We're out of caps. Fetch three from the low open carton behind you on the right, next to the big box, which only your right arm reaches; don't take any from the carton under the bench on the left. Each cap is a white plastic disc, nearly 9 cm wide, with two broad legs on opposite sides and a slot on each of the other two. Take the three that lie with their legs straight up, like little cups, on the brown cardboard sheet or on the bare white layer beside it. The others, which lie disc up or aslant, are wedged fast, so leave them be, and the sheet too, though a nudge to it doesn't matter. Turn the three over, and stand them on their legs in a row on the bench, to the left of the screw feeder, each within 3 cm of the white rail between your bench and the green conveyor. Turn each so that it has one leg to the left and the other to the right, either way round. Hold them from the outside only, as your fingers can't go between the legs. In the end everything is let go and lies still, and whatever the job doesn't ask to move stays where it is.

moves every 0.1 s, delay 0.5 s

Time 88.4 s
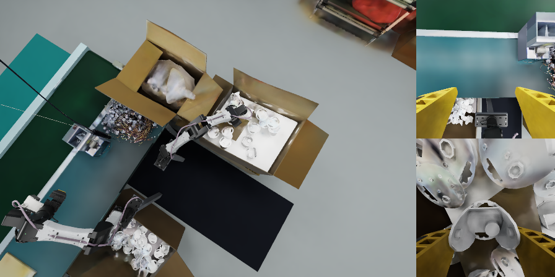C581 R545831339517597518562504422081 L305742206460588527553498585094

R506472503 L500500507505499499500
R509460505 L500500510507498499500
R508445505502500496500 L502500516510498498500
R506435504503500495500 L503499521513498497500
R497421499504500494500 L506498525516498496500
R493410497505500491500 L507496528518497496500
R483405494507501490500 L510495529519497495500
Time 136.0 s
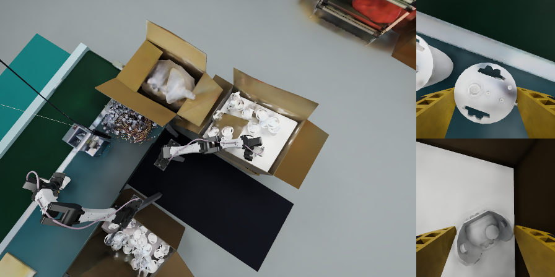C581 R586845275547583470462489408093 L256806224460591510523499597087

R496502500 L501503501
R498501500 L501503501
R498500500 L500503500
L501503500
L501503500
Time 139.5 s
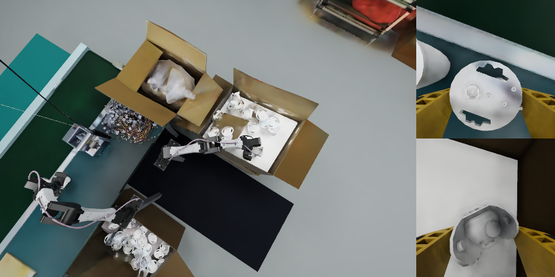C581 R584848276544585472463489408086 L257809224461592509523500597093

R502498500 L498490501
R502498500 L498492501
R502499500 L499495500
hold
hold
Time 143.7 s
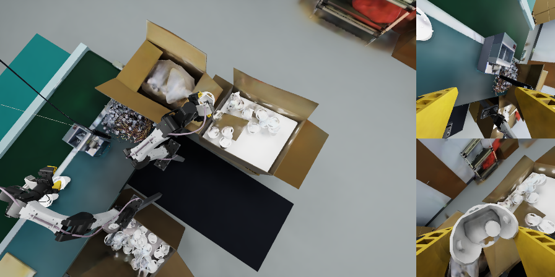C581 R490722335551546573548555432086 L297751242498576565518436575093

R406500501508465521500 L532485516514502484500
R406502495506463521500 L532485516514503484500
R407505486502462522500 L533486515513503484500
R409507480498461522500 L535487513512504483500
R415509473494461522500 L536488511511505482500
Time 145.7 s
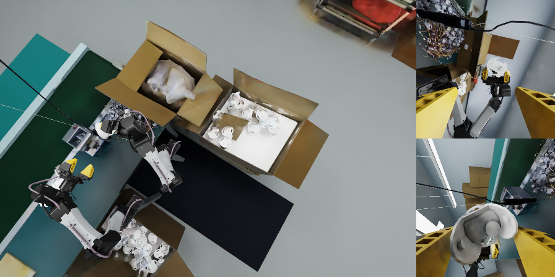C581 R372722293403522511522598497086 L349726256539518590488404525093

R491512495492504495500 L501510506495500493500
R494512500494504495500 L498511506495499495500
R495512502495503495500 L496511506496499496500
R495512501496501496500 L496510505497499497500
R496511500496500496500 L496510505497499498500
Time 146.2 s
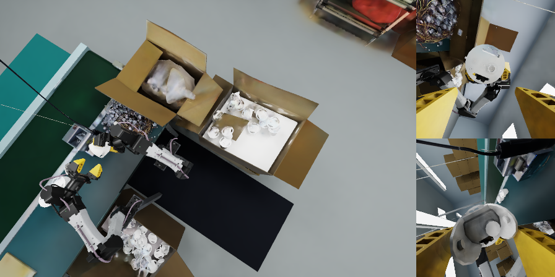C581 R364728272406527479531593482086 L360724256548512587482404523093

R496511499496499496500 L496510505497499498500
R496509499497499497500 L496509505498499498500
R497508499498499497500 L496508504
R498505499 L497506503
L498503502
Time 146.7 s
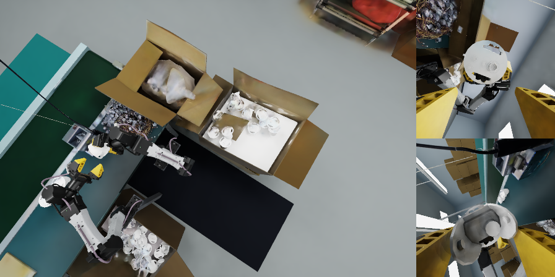C581 R363728272406528482531592477086 L361724257549512586479405525093

hold
hold
hold
hold
L501501503
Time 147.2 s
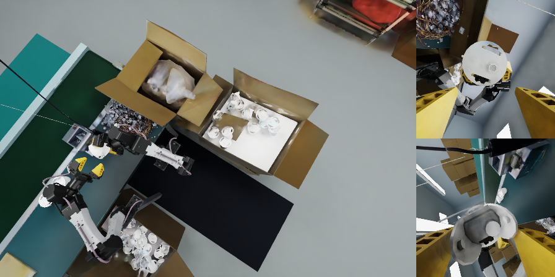C581 R362731272407530480534591475086 L360727258548512587477406526093

L502502505
L503503507
L502502505
L501502506
L501502507
L502503509
L501503506
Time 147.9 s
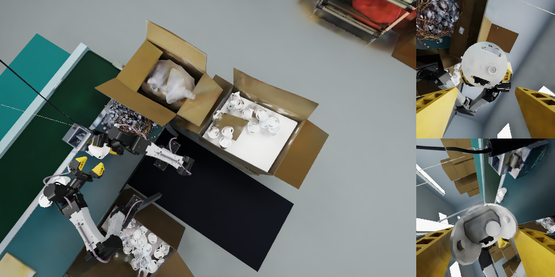C581 R362731272407530480534591475086 L360727259549512587478406526093

L500503506
L500502507
L500503508
L499503506
L499502506
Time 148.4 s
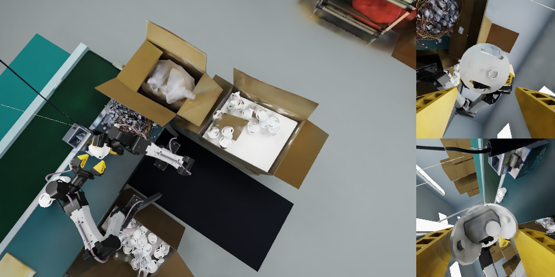C581 R362731272407530480535590475086 L361728261549512586478406526093

L499502507
L499502508
L499502506
L499501506
L499501507
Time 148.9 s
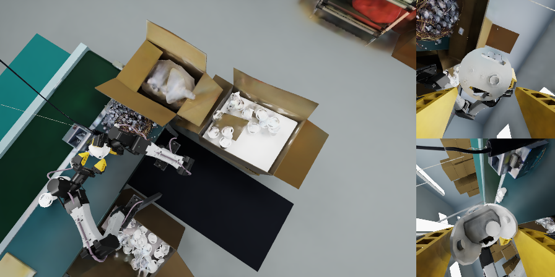C581 R362731272407530480535590475086 L361729264549512587477406526093

L498501508
L498501506
L498499506
L498498506
L499498505
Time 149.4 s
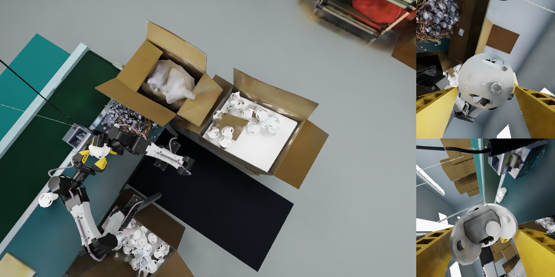C581 R362731272407530480535590475086 L361730267549513587477406526093

L499497503
L499496502
L500496501
L500496501
L500496501
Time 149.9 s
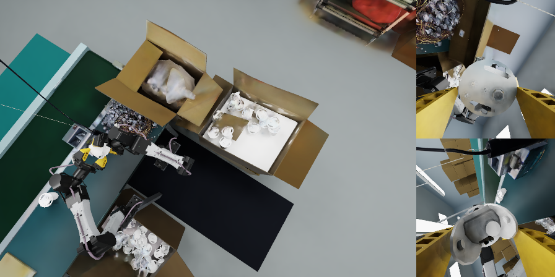C581 R362731272407531481535590475086 L360732269549513586477407527093

L500496501
L500496501
L500496501
L500496501
L500496501
L500496500
L500496499
L500496499
L500497499
L500498499
hold
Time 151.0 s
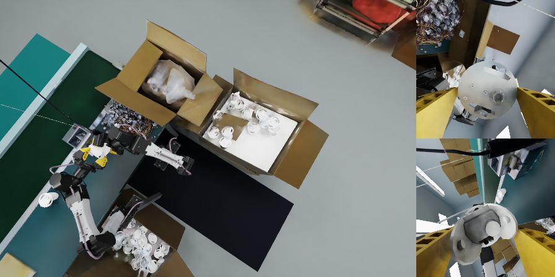C581 R362731272407531481535590475086 L360732270548513587477407527093

L500499499501500501494
L500499499501500501494
L500499499501500501488
L500499499501500501488
L500499499501500501488
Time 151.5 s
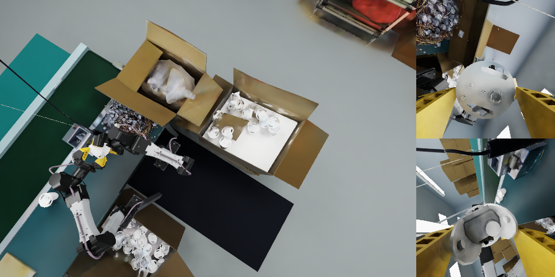C581 R362731272407531481535590475086 L360731270548513587477406527093

L500499499501500501494
L500499499501500501494
L500499499501501501494
L501499499501501501504
hold
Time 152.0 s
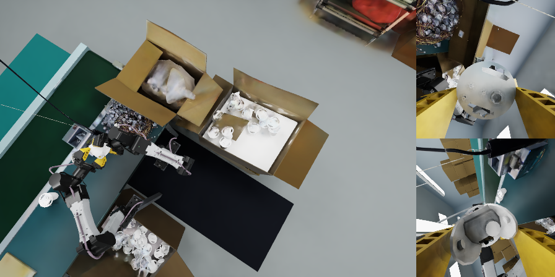C581 R362731272407531481535590475086 L360731270548513587477406527087

hold
R500500500500500500514
R500500500500500500508
R499501501500500500506
R499501501
hold
R499502501
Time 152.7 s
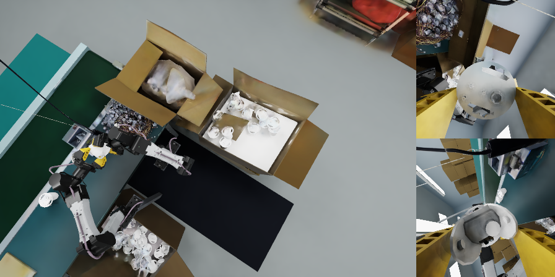C581 R362731272407530481535590475087 L360731270548513587477406526087

R502502506500502499500 L490501496499499500500
R505502510500504499500 L479502492498497501500
R510502516500508499500 L458504492496493506500
R514502521500511499500 L444504494495489510500
R515501523500513500500 L429511498492486518500
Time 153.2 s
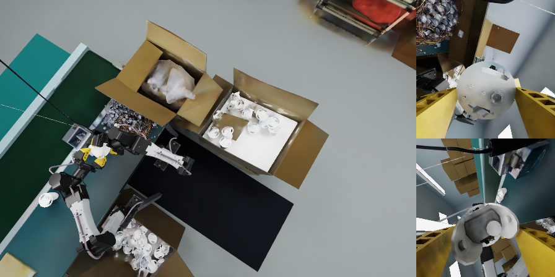C581 R362730272407530480534591475093 L360731270549513586479406526087

R514502523499513499500 L421518499488485523500
R512503520499511499500 L419527496483487529500
R511504519499510498500 L420534492479489533500
R509503514499507499500 L427540485475493534500
R507502509499504499500 L432544479472497533500
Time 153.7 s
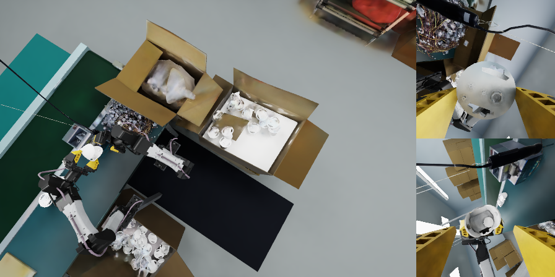C581 R366730278405529491531591473093 L345732266538523589477408533087

R505501504 L437549474468500530500
R503501501 L440552472466502528500
R502502500 L442556472464503527500
R502502501 L444558472462503525500
R502502501 L442560476462500525500
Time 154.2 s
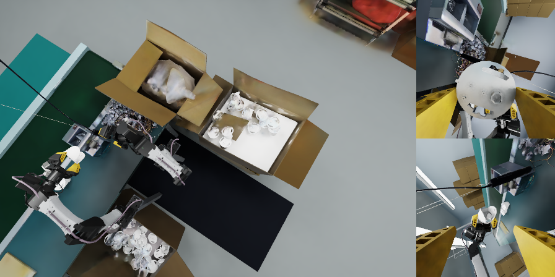C581 R369731285405530503528591469093 L320741262517553583494416554087

R502503501 L441562480462497525500
R501502501 L440566487464494526500
L442569492465492526500
L453575490470492520500
L466583484473491513500
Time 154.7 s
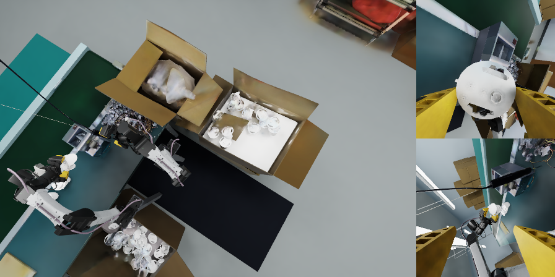C581 R370730286405530503527591468093 L297761253495585552521450584087

L480579481478493506500
L490570482482495503500
L497554484487496500500
L501544486489497499500
L504533487491498498500
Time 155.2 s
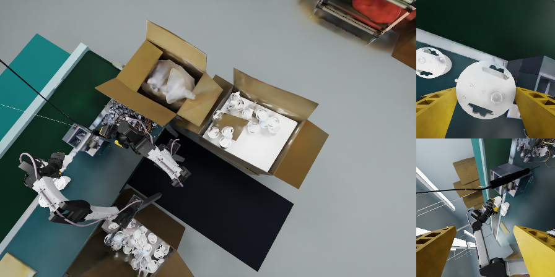C581 R370731286405530503528591468093 L276780255464589527527482595087

L505527487492498498500
L505524488492498497500
L505523488492498498500
L505522489492498498500
L505522489492498497500
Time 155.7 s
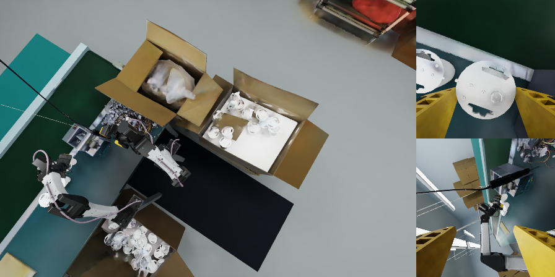C581 R370731286405530503528591468093 L271796253458589516524494597087

L505519491494499497500
L504513493496499498500
L502506496
hold
hold
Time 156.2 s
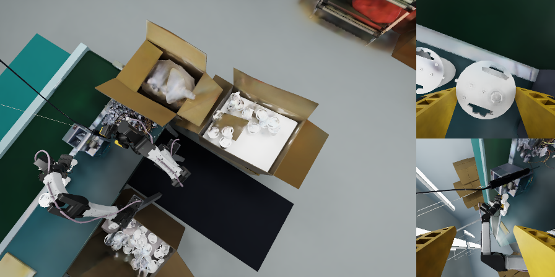C581 R370731286405530503528591468093 L271799252458590513523497597087

hold
hold
L502502500
L503504499499500500500
L504505498
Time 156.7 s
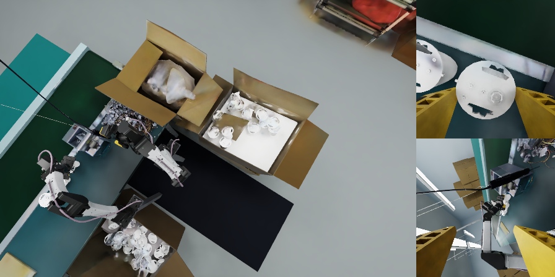C581 R370731286405530503528591468093 L272802250459591509522500597087

L503505498
L501504499
L500502499
L500503499
L501504499
L500500500
L500500500
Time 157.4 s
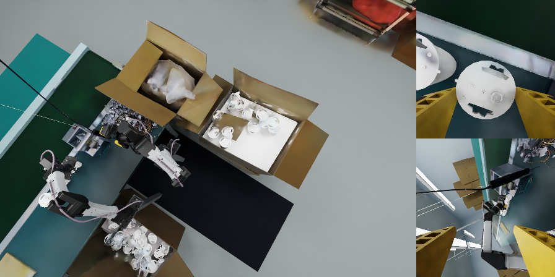C581 R370731286405530503528591468093 L273805249460591508523502597087

hold
hold
L500500500500500500514
L500500500500500500507
L500500500500500500505
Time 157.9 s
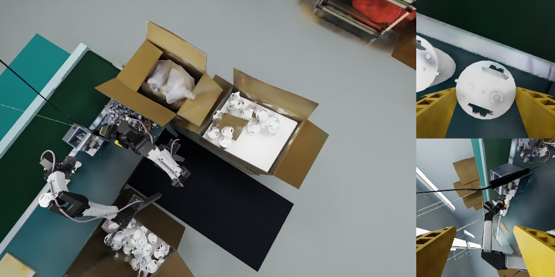C581 R370731286405530503528591468093 L273805250459591508523501597087

hold
hold
hold
L500495500
L500491500
L499483501
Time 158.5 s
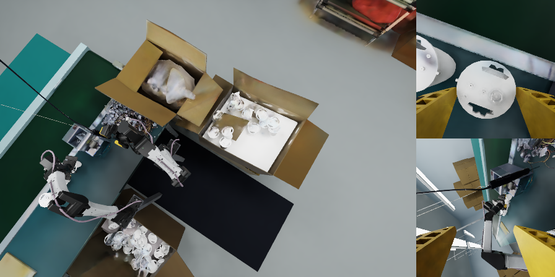C581 R370731286405530503528591468093 L273805250459591508523501597093

L496474504
L493462506503500504500
L492454507504500505500
L496447506505500505500
L499440505505500506500
L505433498506500507500
L510428492508500508500
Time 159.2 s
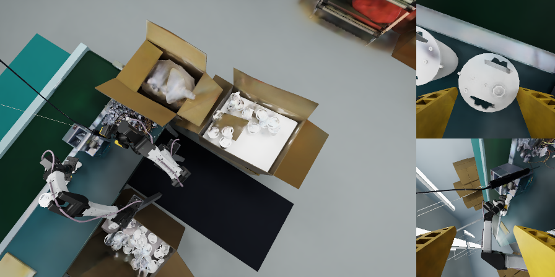C581 R370731286405530503528591468093 L275804248463593505523504597093

L513431484508500509500
L515439478507500508500
L516458477505499505500
L515474479503500503500
L508485485
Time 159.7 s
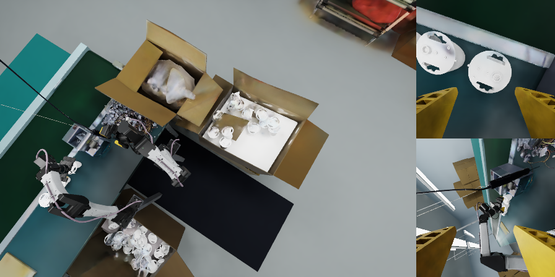C581 R370731286405530503528591468093 L278794246466594502523506597093

L503488489
L501487493
L500486494502500502500
L500486494502500502500
L500486495503500502500
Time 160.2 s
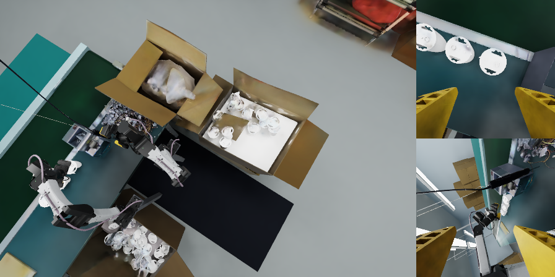C581 R370731286405530503528591468093 L284778241460592507523502597093

L499486496503500503500
L500490498502500502500
L501497500
L500502501
L501503501
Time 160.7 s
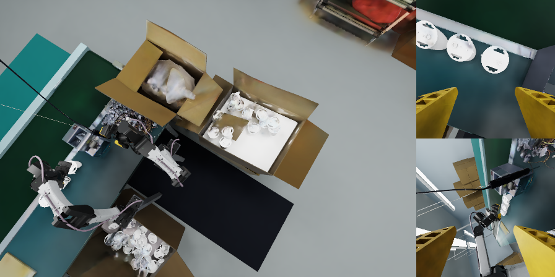C581 R370731286405530503528591468093 L285778240461592506523503597093

L500503501
L500503501
L500503501
L500503501
L500503500
L500503500
L500503500
L500502500
L500502500
L500502500
L500502500
L500502500
L500502500
L500502500
L500502500
L500502500
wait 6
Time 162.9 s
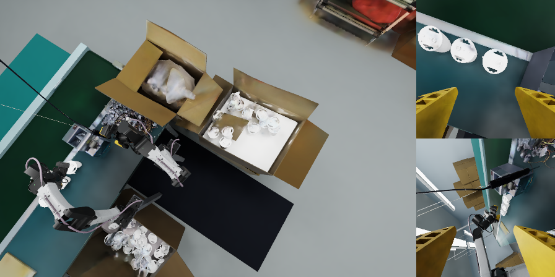C581 R370731286405530503528591468093 L285774239459591508523501597093

hold
hold
hold
hold
hold
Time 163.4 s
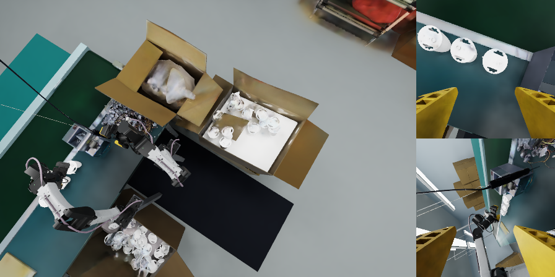C581 R370731286405530503528591468093 L285775239459591508523502597093

done
